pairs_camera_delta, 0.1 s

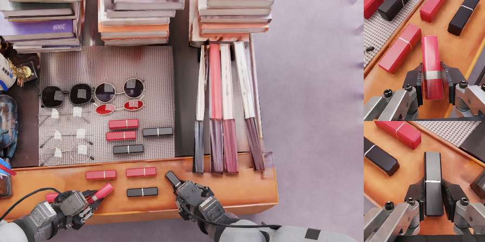R -8 161 1364, -41 -31 86, 76 -63 14, 22. L -207 186 1351, 50 -21 84, 63 76 -18, 20. Camera 1384, 0 -23 -97

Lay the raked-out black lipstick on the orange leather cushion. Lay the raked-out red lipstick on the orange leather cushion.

R: position x=-1 y=+2 z=+2 rotation rx=-0.1 ry=-0.2 rz=-0.1 grip=-22 | L: position x=-1 y=+4 z=+7 rotation rx=+0.0 ry=-0.1 rz=+0.0 grip=-20
